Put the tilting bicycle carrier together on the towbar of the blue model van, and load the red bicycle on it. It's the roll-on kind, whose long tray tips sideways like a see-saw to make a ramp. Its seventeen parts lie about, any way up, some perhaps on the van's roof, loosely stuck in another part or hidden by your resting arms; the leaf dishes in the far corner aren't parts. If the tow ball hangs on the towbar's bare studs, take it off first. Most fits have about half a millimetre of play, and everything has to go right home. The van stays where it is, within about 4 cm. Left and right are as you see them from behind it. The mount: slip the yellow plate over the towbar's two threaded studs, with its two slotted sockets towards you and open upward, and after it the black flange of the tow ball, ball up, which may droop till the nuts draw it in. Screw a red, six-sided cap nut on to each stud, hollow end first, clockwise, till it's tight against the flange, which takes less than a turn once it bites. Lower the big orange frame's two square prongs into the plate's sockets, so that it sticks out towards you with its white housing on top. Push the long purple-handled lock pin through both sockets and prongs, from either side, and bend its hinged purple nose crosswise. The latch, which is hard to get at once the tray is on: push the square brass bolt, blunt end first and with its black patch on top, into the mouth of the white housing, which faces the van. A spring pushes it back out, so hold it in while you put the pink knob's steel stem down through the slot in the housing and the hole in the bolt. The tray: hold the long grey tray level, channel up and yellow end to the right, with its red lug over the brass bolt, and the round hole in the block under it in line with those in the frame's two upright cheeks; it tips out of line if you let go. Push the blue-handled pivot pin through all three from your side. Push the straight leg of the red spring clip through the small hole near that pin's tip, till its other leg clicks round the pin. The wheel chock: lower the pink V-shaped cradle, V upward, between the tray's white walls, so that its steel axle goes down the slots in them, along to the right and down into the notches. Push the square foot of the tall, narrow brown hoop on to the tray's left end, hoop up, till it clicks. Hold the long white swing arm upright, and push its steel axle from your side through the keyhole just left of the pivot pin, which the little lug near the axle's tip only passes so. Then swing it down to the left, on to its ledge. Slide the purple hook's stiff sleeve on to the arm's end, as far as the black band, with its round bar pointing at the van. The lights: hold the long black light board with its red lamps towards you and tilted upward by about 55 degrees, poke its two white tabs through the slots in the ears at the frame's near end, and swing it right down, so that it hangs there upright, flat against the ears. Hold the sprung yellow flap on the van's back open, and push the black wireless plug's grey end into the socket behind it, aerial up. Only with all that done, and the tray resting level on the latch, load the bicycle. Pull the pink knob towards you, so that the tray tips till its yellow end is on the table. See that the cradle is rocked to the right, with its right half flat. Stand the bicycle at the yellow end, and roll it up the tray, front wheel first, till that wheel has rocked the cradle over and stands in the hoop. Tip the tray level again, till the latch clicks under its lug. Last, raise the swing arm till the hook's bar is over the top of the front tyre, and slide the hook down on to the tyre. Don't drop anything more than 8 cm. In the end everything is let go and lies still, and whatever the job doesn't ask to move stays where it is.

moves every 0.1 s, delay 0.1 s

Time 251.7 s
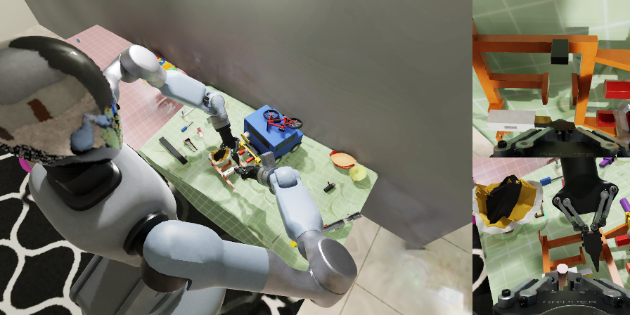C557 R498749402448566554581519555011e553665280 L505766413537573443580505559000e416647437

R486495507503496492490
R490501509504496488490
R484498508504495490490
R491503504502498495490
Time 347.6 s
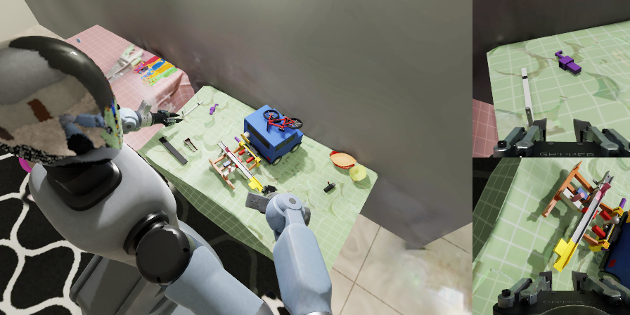C557 R524726359489582556528448581023e540635231 L431766485560557556565506425031e344645426

L492509507500495497500
L496508505500496498500
L497508506500495497500
L498508506500495497500
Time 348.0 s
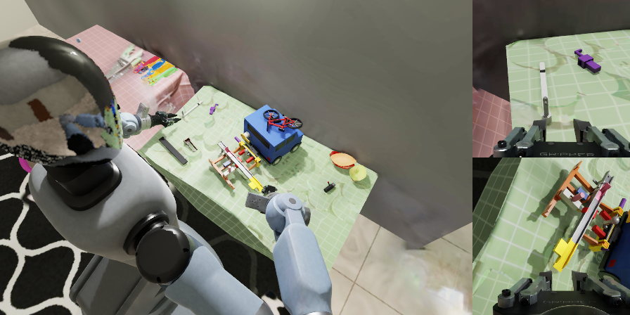C557 R524726359489582556528448581023e540635231 L429769488558554561572502430031e346648427

L497507505500496498500
L498505504500497499500e498509497
L498505504500497499500e497510496
L497505504500497498500
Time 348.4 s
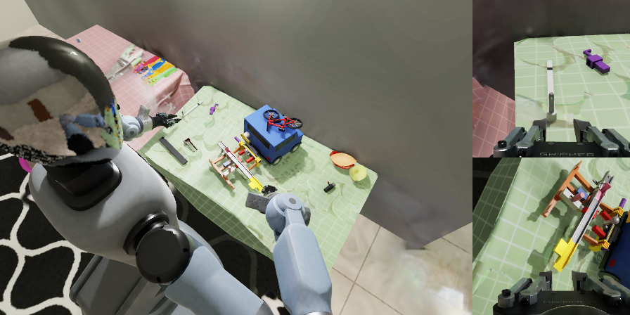C557 R524726359489582556528448581023e540635231 L428772490556552565576500435031e348652428

L496505504501497498500
L499504503
L500503501
hold
